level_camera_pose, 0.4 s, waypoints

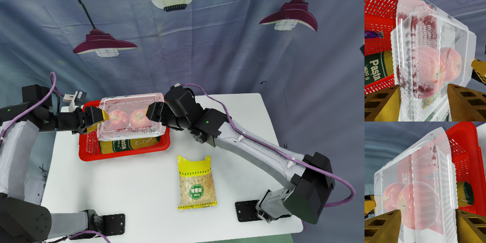R -93 582 292, -67 61 42, 68 73 2, 56. L -281 582 273, 71 62 33, 64 -77 6, 50. Camera 803, -1 91 42, 100 1 0
R477646323433561542568573502056 L430645318571562533564423506050

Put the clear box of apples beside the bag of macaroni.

R492647317432563539569572503053 L447647313572562532564423507048
